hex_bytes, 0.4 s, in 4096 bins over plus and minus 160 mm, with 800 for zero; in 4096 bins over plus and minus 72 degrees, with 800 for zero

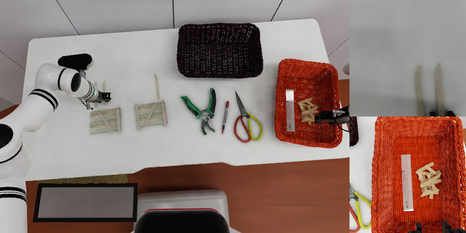R 433 693 189, 1 100 9, 99 0 -10, 35. L -286 838 314, -2 98 20, 99 0 12, 20. Camera 853, -2 96 28, 100 2 0

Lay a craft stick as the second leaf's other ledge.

8008008008008008007377F780383B80C7FE803CF4
